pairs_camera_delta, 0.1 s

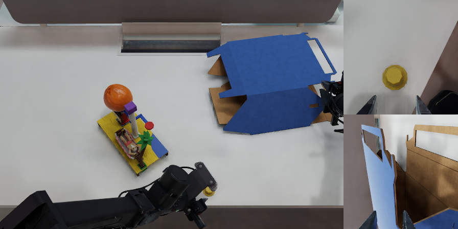R 455 -81 955, -16 -53 83, 7 84 54, 27. L 75 209 844, 61 8 79, 50 73 -46, 40. Camera 867, -1 -53 -85

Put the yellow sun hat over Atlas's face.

R: position x=+2 y=-5 z=-1 rotation rx=+0.9 ry=+0.5 rz=+0.2 grip=+1 | L: position x=+0 y=-4 z=+3 rotation rx=+0.5 ry=-0.5 rz=-0.7 grip=+1
